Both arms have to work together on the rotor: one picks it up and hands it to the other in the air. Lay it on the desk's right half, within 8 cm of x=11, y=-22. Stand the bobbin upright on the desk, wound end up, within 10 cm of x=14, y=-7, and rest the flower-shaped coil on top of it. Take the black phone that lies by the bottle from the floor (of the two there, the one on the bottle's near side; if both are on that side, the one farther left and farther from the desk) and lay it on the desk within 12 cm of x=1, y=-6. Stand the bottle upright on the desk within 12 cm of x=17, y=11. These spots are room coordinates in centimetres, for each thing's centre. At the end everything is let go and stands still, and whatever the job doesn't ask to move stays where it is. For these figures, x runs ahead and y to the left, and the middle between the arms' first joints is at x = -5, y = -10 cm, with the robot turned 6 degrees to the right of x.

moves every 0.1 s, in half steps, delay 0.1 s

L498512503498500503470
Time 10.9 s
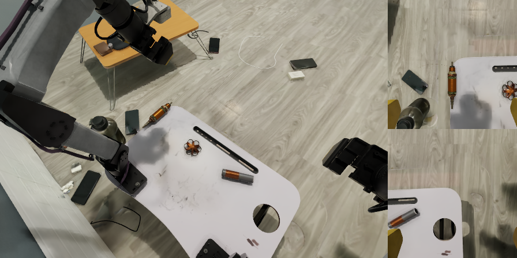C561 R579592275528590534574502433094 L472594364527590535576503435094

L496524507499500506470
L493562507489500514485
L491592506483500520500
L489616507475502525500
L488626509473502528500
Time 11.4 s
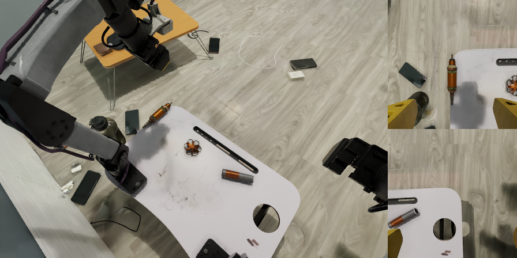C561 R579592275528590534574502433094 L471607363519595526576502436065

L488630509473502528500
L487630506473502528500
L486626500471504527500
L487622499471504527500
L487608494472504525500
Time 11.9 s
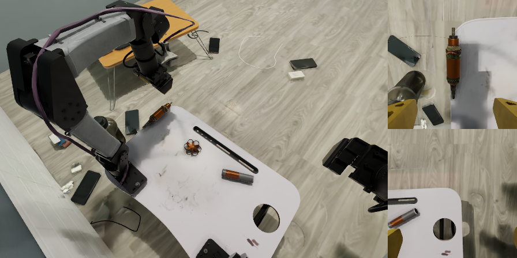C561 R579592275528590534574502433094 L468632363503600505576501435065

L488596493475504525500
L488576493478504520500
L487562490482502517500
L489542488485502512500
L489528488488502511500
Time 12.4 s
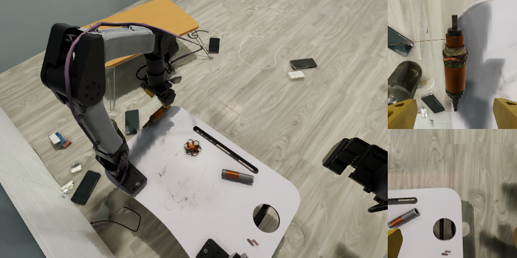C561 R579592275528590534574502433094 L467650363491599490575501434065

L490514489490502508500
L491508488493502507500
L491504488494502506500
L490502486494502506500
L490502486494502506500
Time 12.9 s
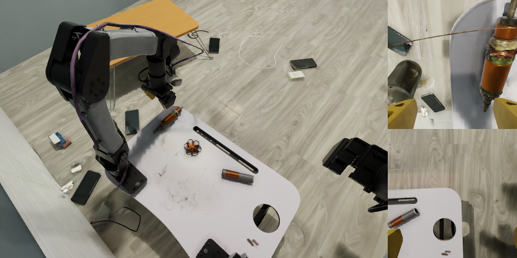C561 R579592275528590534574502433094 L467652363490599489575501433065

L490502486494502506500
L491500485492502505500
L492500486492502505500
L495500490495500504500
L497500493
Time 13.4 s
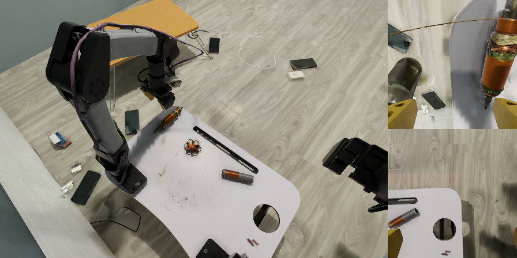C561 R579592275528590534574502433094 L466652362488598488574501433065

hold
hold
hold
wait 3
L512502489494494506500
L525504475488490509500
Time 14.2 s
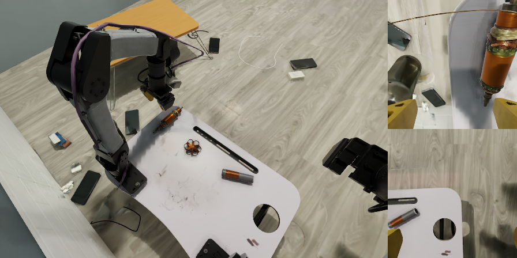C561 R579592275528590534574502433094 L466652361486598486574501433065

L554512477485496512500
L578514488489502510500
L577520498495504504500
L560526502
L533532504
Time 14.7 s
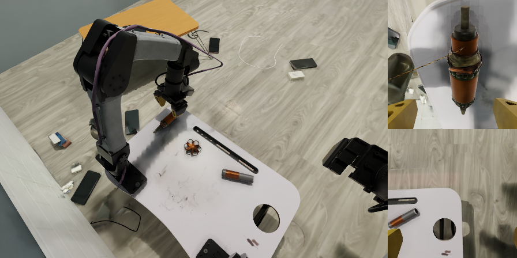C561 R579592275528590534574502433094 L477657356476595479570502429065

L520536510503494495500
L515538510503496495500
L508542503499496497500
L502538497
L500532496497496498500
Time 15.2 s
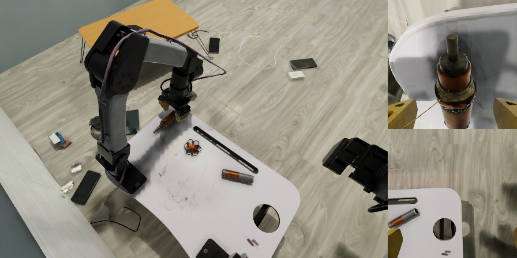C561 R579592275528590534574502433094 L478665356475594478571502430065

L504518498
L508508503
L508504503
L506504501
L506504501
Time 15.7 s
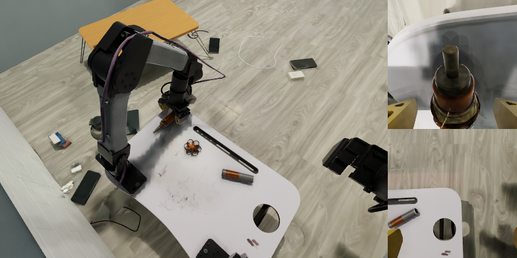C561 R579592275528590534574502433094 L478667356476594478571502430065

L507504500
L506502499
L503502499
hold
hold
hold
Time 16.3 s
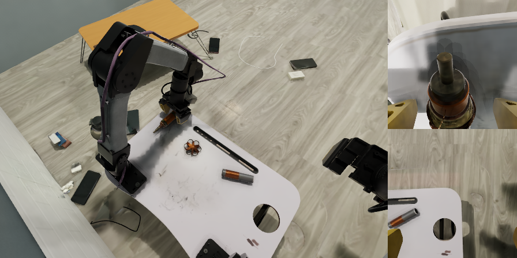C561 R579592275528590534574502433094 L479667356477595477572500430065

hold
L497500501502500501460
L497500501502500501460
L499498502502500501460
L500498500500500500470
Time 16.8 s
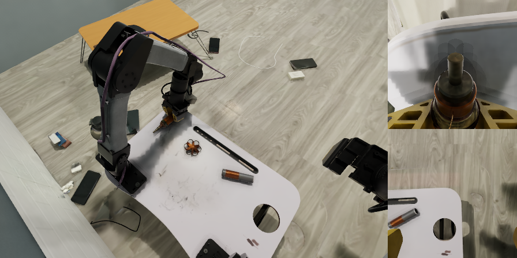C561 R579592275528590534574502433094 L479667356477595477572501431029

L500498500500500500471
L500498500500500500471
R499500516508498495465 L498482496501498498490
R499498532516494489465 L495464490501494498490
R467518545520486487481 L504430482509476494490
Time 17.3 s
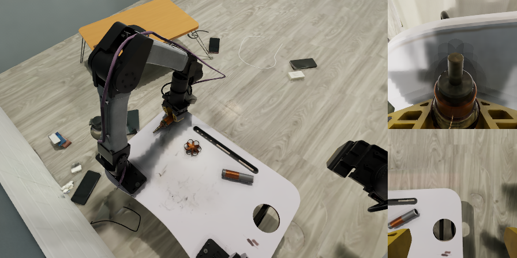C561 R579594276529589535575502433060 L479667356477595477572501431029

R435528556526478485500 L513396475516460486490
R409538563527470486500 L541392457514444490490
R405540566530470486500 L562406438504434493490
R408542572532470487500 L582438417493428500490
R410544573532470490500 L594452413487424501490
